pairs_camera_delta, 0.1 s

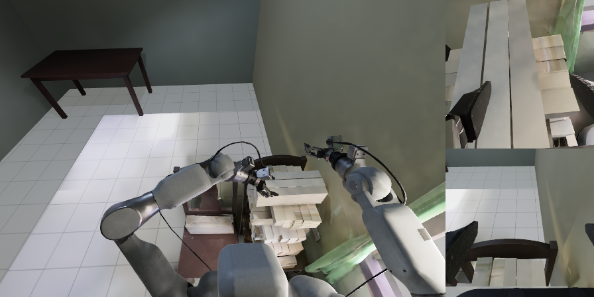R 394 -20 812, -3 -37 93, 100 -3 1, 100. L 232 168 847, 79 35 50, 4 79 -62, 75. Camera 1485, -2 -67 -74

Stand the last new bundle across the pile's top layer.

R: position x=+0 y=+0 z=+0 | L: position x=-65 y=+6 z=+0 rotation rx=-3.2 ry=+0.7 rz=-0.5 grip=+20
